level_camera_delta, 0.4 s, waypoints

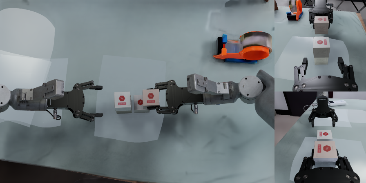R 43 1117 253, -97 23 -3, -3 0 100, 39. L -108 1125 248, 96 29 4, 4 0 -100, 68. Camera 1213, 0 97 24, 100 0 0

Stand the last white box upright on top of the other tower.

R492504501500500500494 L500499501500500500501
